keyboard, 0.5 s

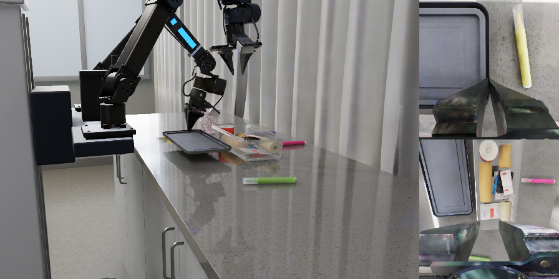R 87 47 1269, 8 100 3, 95 -9 31, 30. L -75 260 1464, -26 96 -10, -36 0 93, 1. Camera 311, 0 20 98, 100 0 0

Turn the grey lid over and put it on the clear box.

L> d3 r40 s5 i7 e1 l19 x1
